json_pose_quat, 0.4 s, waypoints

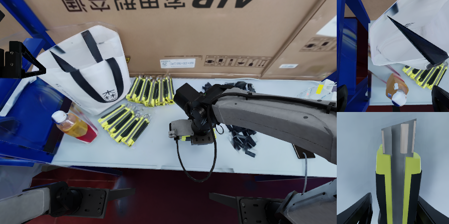R 229 -86 24, -1 -2 -100, 99 12 -2, 47. L 279 353 308, 45 -2 -89, 0 -100 2, 98. Camera 65 0 556, 44 4 -90, 5 -100 -2
{"right": {"position": [0.229, -0.086, 0.024], "rotation": [0.000, -0.665, -0.747, 0.011], "gripper": 0.047}, "left": {"position": [0.279, 0.353, 0.308], "rotation": [0.009, 0.973, 0.002, 0.233], "gripper": 0.098}}

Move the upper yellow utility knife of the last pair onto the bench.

{"right": {"position": [0.231, -0.083, 0.035], "rotation": [-0.002, -0.665, -0.747, 0.000]}}
